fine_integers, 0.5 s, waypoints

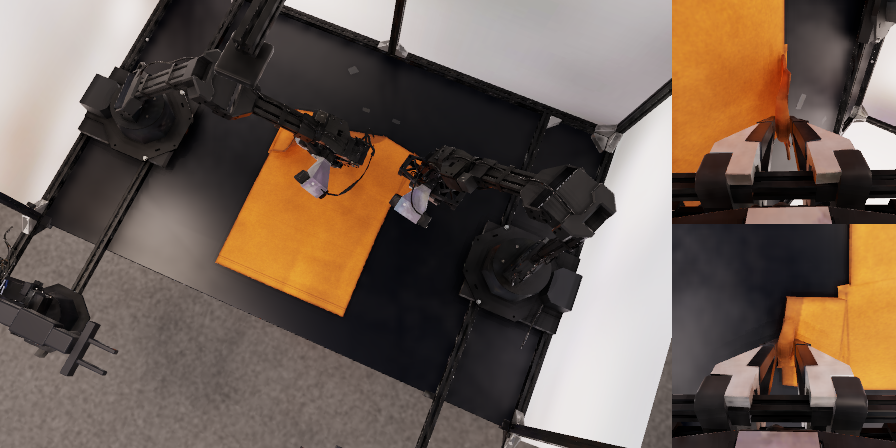R 100 -218 21, 0 -1 -100, 20 98 -1, 13. L 97 104 53, 16 76 -64, 0 64 77, 12. Camera -354 -192 1281, 23 10 -97, 40 -91 0
10030,-21831,2077,-3155,-31245,81,1292,9707,10351,5293,1049,27145,12634,1204

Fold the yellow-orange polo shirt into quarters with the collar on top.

10004,-21865,2058,-3277,-31268,-69,0,9395,9663,5510,1268,27078,12681,0
